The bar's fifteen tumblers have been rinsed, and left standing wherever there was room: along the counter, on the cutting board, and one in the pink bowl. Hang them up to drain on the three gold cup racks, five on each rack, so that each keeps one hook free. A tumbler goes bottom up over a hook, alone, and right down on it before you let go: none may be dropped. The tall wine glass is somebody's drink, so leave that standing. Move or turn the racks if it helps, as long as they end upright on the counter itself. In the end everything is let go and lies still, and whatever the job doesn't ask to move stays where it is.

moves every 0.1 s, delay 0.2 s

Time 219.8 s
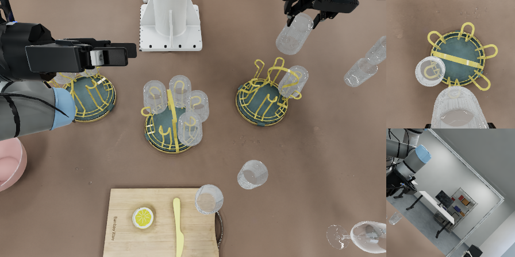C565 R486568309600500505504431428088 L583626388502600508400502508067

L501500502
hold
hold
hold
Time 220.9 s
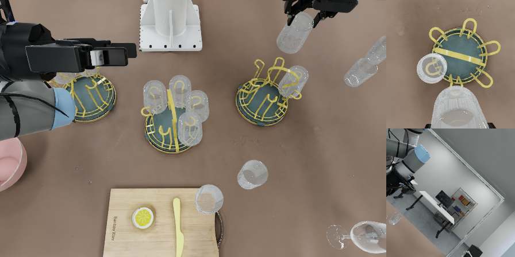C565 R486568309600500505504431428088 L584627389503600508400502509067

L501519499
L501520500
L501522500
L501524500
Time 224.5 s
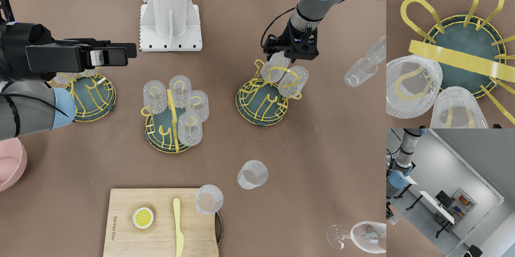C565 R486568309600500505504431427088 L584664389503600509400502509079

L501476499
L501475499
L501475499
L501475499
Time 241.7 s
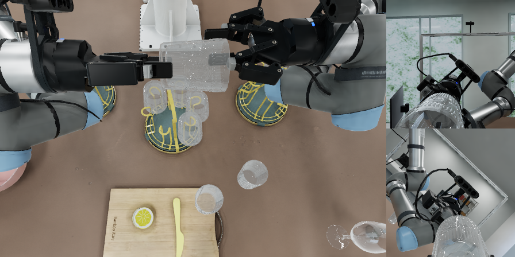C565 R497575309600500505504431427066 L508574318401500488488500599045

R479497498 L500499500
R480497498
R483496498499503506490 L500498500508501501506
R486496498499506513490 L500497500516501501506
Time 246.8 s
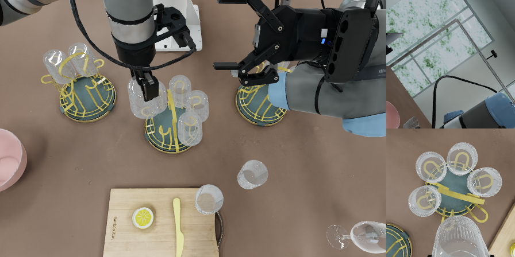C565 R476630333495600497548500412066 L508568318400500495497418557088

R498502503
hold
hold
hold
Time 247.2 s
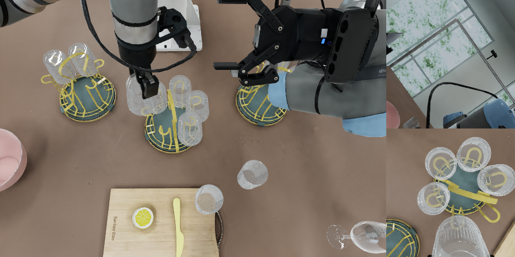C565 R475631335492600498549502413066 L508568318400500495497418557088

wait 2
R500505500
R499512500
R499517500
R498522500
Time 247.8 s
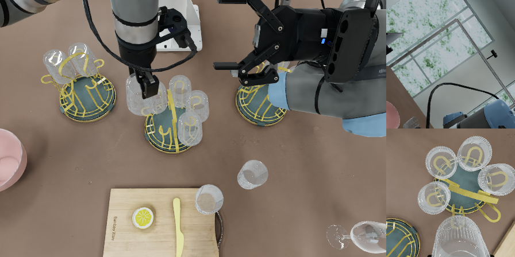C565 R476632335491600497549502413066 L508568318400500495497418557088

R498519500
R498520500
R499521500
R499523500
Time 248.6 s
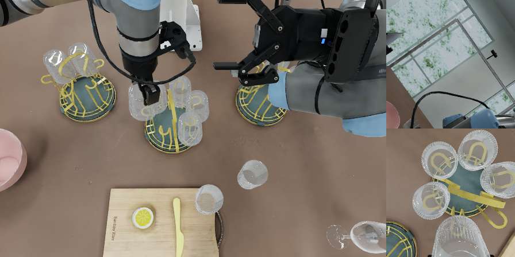C565 R475641335492600497549502413066 L508568318400500495497418557088

R499526500
R498526500
R498526500
R498526500
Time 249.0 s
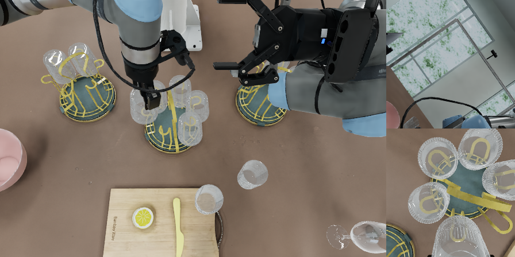C565 R475647335492600497549502413066 L508568318400500495497418557088

R499526500
R499526500
R499526500
R499526500
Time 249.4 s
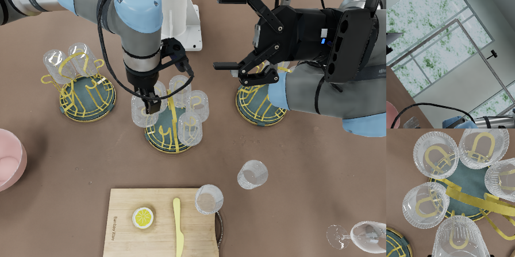C565 R475653335492600497549502413066 L508568318400500495497418557088

R498526500
R498526500
R498526500
R499523499
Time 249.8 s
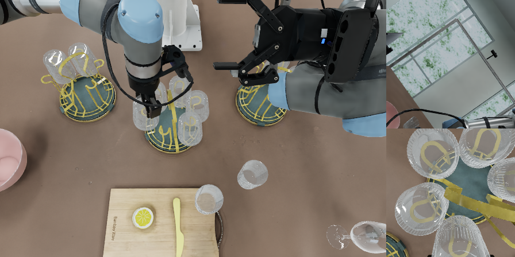C565 R475659335492600497549502413066 L508568318400500495497418557088

R499520499
R499516500
R499513500
R498510500
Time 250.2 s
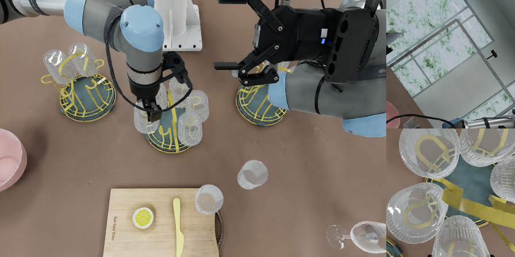C565 R475664335492600497549502413066 L508568318400500495497418557088

R498508500
R498507500501500500514
R498506500501500500513
R499504500501500500513
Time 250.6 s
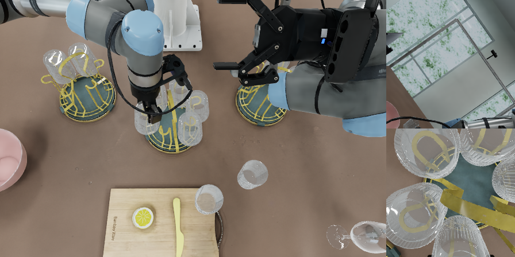C565 R475665335492600497549502413066 L508568318400500495497418557088

R499502500501500500513
R499495500500501500513
R499488500
R499482500
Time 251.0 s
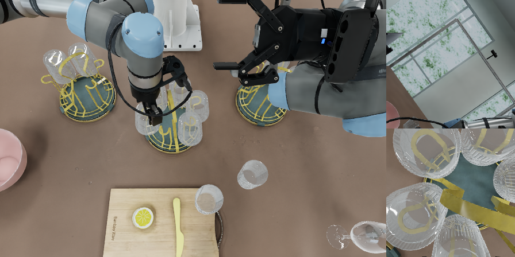C565 R475666335491600498550503413079 L508568318400500495497418557088

R499477499
R499475498
R499475498
R499474499
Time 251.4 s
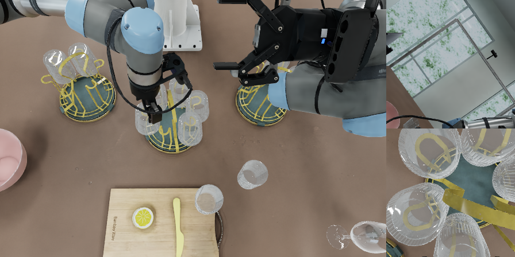C565 R475662336491600498549503413079 L508568318400500495497418557088

R499474499
R499474499
R499474499
R499474499
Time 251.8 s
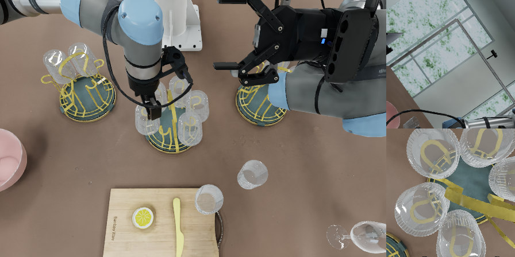C565 R475656336491600498549503413079 L508568318400500495497418557088

R500474499
R500480498
R500486498
R499491498
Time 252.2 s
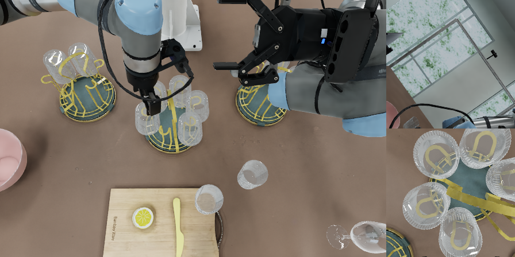C565 R475651336491600498549503413079 L508568318400500495497418557088

R499495499
R499497499
R499498499
hold
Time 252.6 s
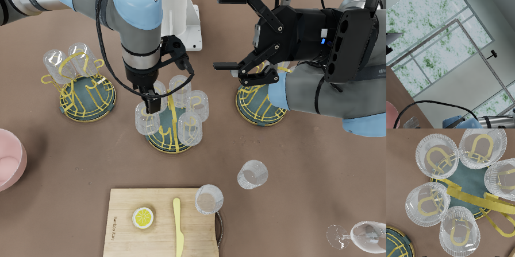C565 R475649335491600498549503413079 L508568318400500495497418557088

hold
hold
hold
hold
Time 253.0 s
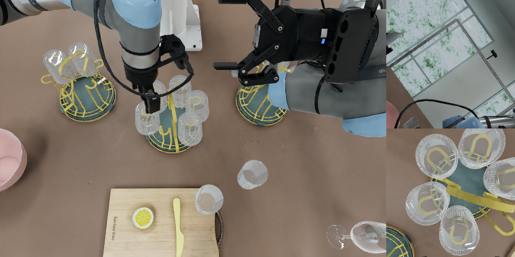C565 R475648335492600498549502413079 L508568318400500495497418557088

R497502499
R490506494500504500500
R477511487500509500500
R460517479499517500500
R442523471499524500500
R424528464498531500500
R406532459498537500500
R388534456497543500500
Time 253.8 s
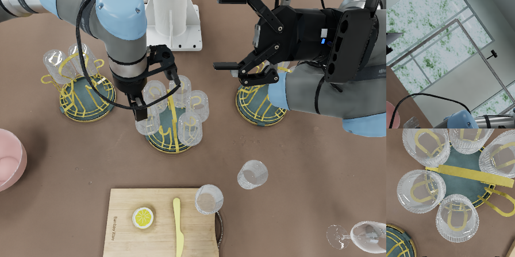C565 R462653328491600499532501405079 L508568318400500495497418557088

R409526466498535500500
R397526467498539500500
R384526470497543500500
R363527472497551499500
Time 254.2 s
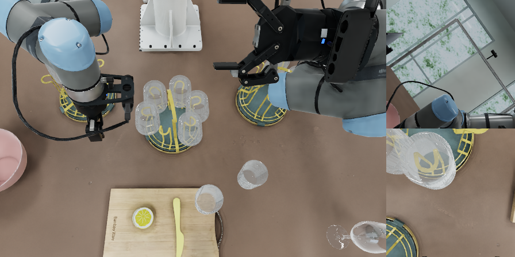C565 R441660320491600499504499400079 L508568318400500495497418557088

R387521479497541499500
R375519484497546499500
R365517491497549498500
R391513495498540499500
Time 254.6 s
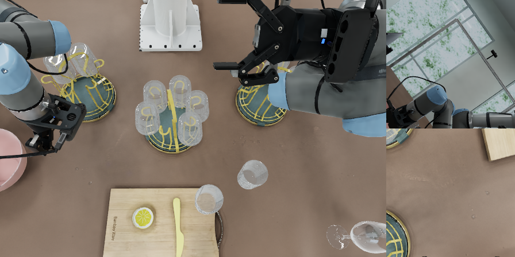C565 R408666312492600500462497407079 L508568318400500495497418557088

R377512502497545498500
R367511511497549498500
R392508511498540498500
R381507520498545497500
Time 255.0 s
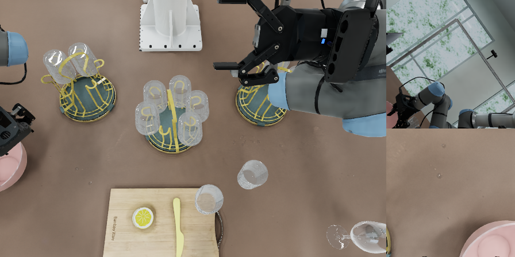C565 R383669311493600500434496425079 L508568318400500495497418557088

R375505530498549496500
R400504527498539497500
R393503536498543497500
R391502545498546496500
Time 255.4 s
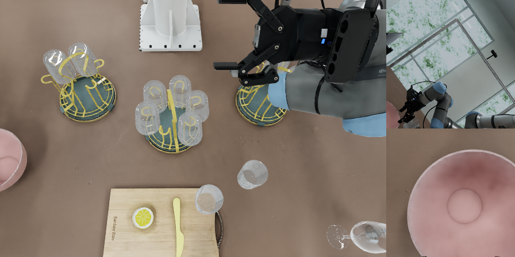C565 R354670316496600500411497455079 L508568318400500495497418557088

R386501555498550495500
R387500563498551495500
R395499567499550494500
R407499568499546494500
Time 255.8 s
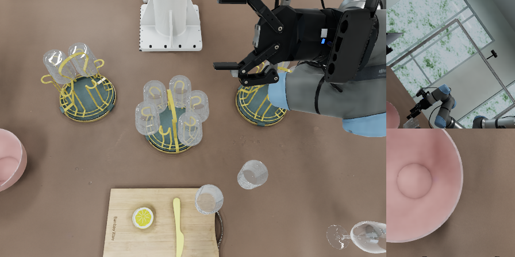C565 R327670326499600499400499491079 L508568318400500495497418557088

R422499565499541495500
R436499558500535495500
R451500548500528496500
R466500535500521497500
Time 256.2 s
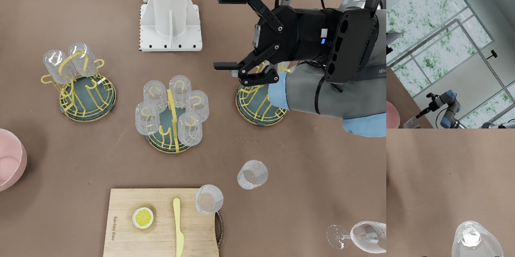C565 R305670342504600498404504529079 L508568318400500495497418557088

R479500523500513498500
R488501514500508499500
R494501508500504500500
R497501504
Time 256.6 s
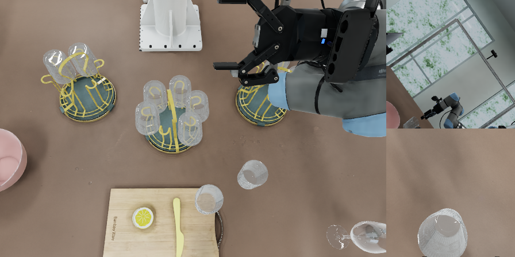C565 R298670350506600497410507544079 L508568318400500495497418557088

R498501502
hold
hold
hold
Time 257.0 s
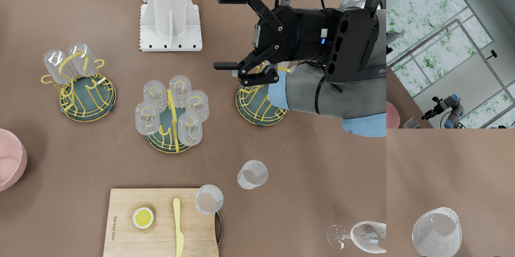C565 R297670350506600497411506545079 L508568318400500495497418557088

hold
R500505498500500500460
R499511495500500500460
R499516493500500500460
R498520491
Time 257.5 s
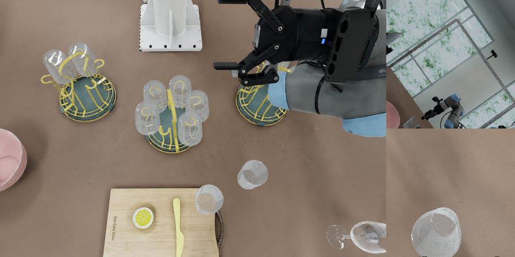C565 R297670350505600497411506545079 L508568318400500495497418557088

R498521490500500500468
R498521491500500500484
R498522493
R499522495
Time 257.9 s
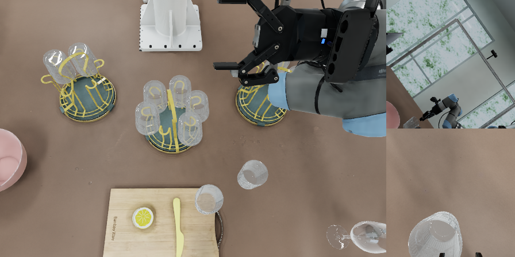C565 R296675348505600497411506545039 L508568318400500495497418557088

R499522497
R500521498
R500520499
R500516499
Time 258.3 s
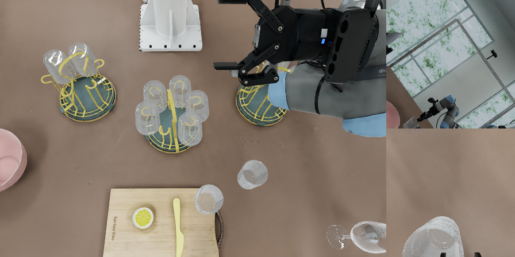C565 R296680347505600497411506545037 L508568318400500495497418557088

R500515500
R500513500
R500510500
R500509500500500499463
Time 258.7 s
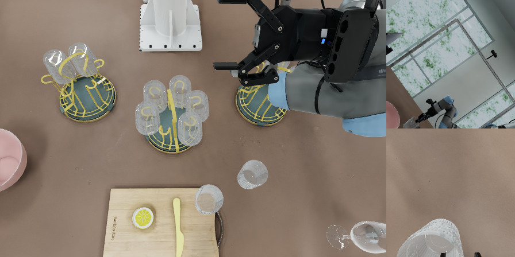C565 R296684347505600497411506545037 L508568318400500495497418557088

R500507500500500499463
R500505500500500500463
R501502500
R501500500501500500474
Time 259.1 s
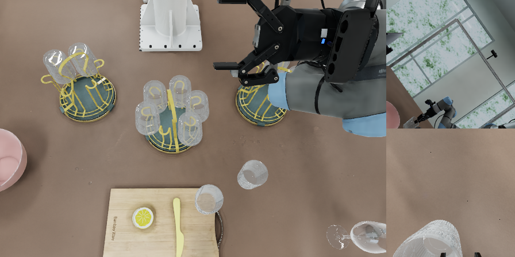C565 R296686347506600497411507545026 L508568318400500495497418557088

R501499499501500500489
R500493500501500500492
R500487500500500500492
R500481499500500500492
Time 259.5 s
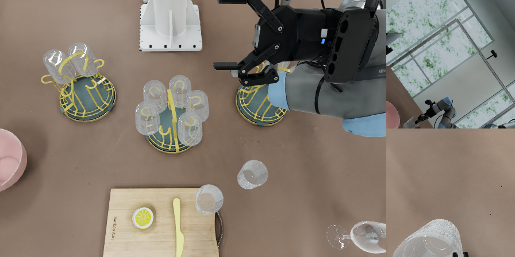C565 R296686347505600497411506546008 L508568318400500495497418557088

R500480499
R500484500
R500489500
R500494500
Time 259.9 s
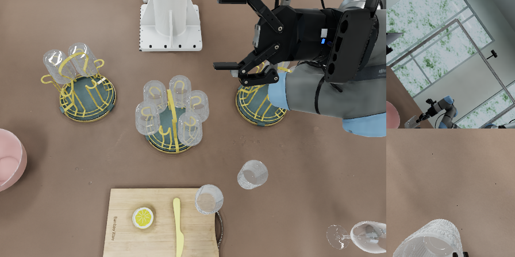C565 R296682347505600497411506546008 L508568318400500495497418557088

R500497500
hold
hold
hold
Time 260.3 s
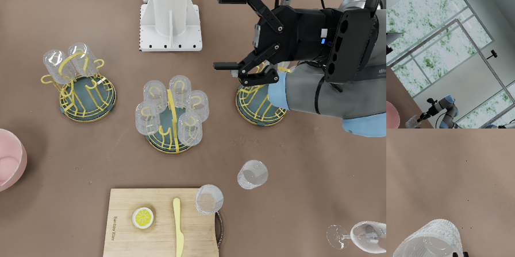C565 R296681347505600497411506546008 L508568318400500495497418557088

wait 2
R528474465493492496492
R578417408481477491492
R577419409481477491492
R565430425484481493492
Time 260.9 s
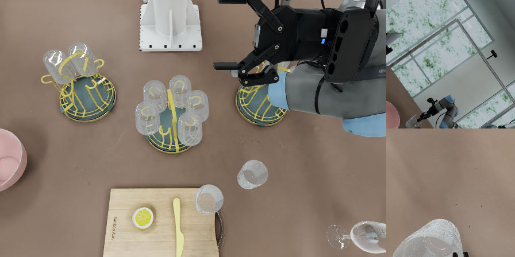C565 R299677343507600495410509542008 L508568318400500495497418557088

R566421428483480494492
R546442451488485496492
R534457465491489498492
R521473479495493499492
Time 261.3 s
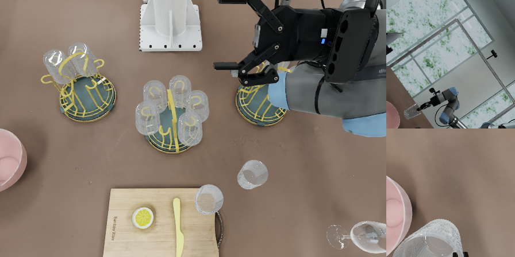C565 R317658323516597482405520523008 L508568318400500495497418557088

R511486490497497499492
R505493495
R503497497
R501499498
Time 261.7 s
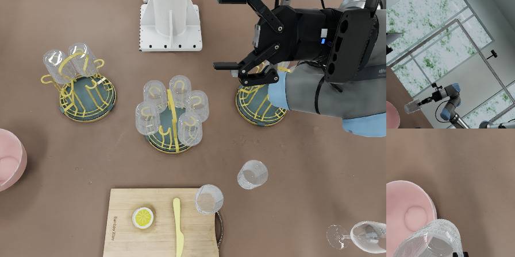C565 R322652318519596478404522517008 L508568318400500495497418557088

R501500499
hold
hold
R499502501
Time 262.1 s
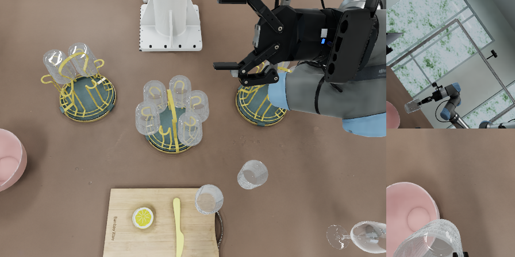C565 R323651317519596478404523516008 L508568318400500495497418557088

R499501501
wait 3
R501500499500499501492
R508498492498497500492
R518495481495494499492
R532491468492490498492
R547487455488486497492
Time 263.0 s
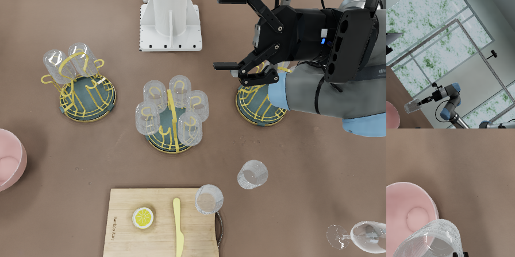C565 R323651317519596478404523516008 L508568318400500495497418557088

R562482444485482496492
R579476436482478495492
R594470431479475493492
R610464430477472491492
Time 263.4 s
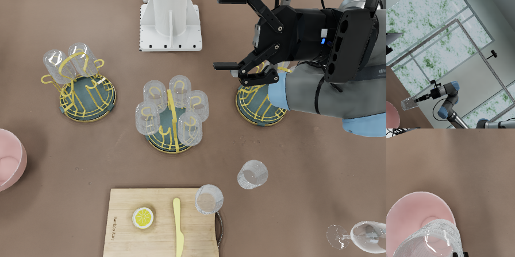C565 R337647304526592469404527498008 L508568318400500495497418557088

R589470446481478493492
R600465449480476491492
R611459453478474490492
R591466464483478491492
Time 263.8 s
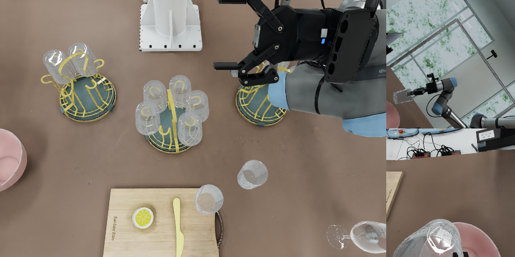C565 R358641290537585462408530476008 L508568318400500495497418557088

R607459466480475489492
R620452471478472487492
R598460479482478489492
R613452484480474487492
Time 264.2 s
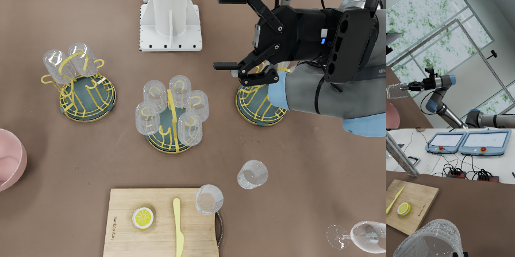C565 R386630280555572458419532450008 L508568318400500495497418557088

R623445492478472484492
R600455496482477487492
R611448504480474485492
R617442513479472483492
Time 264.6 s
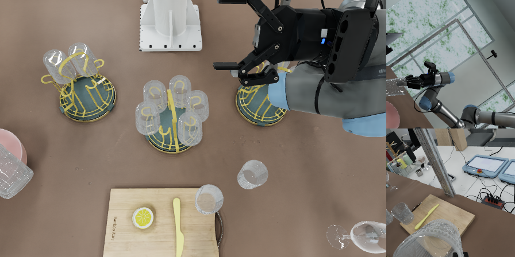C565 R410620277569560460434530432008 L508568318400500495497418557088

R594453513484478486492
R601446521482475483492
R603442530482474482492
R608437539480471479492
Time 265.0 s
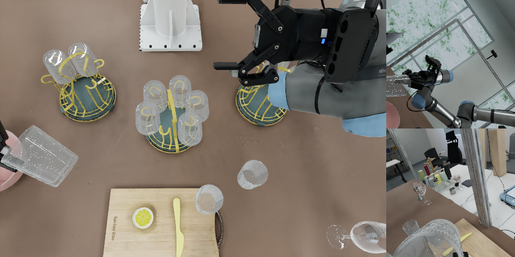C565 R435608280583545467453526416008 L508568318400500495497418557088

R585449534485477483492
R582448539485476482492
R576449543485477482492
R575448547485476481492
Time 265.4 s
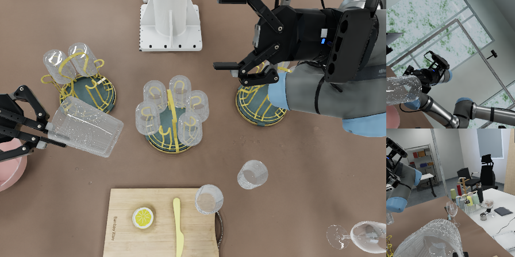C565 R458595288594527481476518405008 L508568318400500495497418557088

R570449550485476481492
R562453548487478483492
R551459544489481485492
R540467536491485488492
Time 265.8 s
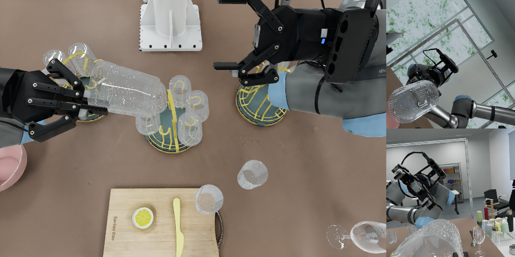C565 R475583299599511498497508400008 L508568318400500495497418557088

R528476527494489491492
R518484518496493494492
R511490511498496496492
R506494506499498498492
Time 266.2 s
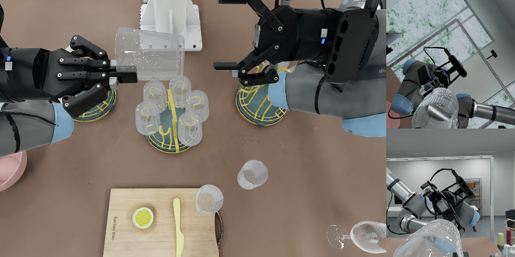C565 R484576308599501510510501400008 L508568318400500495497418557088

R503496503
R502497502
R502498501
R502498501
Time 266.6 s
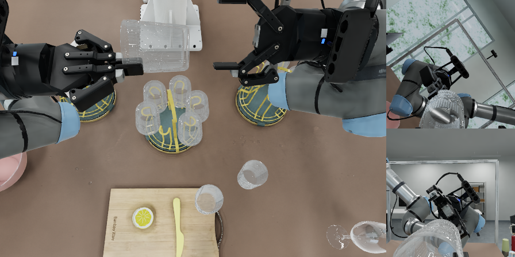C565 R485575309599500511511500401008 L508568318400500495497418557088

R501499501
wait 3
L495504500
L490508500
L486512500
L483514499
